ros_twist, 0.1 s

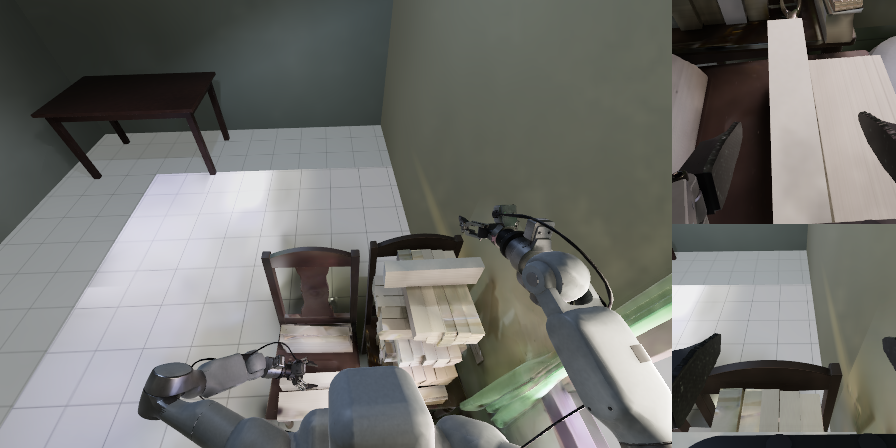R 498 -350 889, 90 0 -44, 0 -100 -1, 100. L 306 148 148, 1 -75 -67, -100 -1 -1, 73. Camera -47 55 1485, 67 -1 -74, -4 -100 -2

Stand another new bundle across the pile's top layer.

right_twist: {linear: {x: 0.000, y: 0.000, z: 0.000}, angular: {x: 0.00, y: 0.00, z: 0.00}}
right_gripper: {position: 0.100}
left_twist: {linear: {x: 0.008, y: -0.003, z: -0.133}, angular: {x: 0.00, y: 0.00, z: 0.00}}
left_gripper: {position: 0.075}
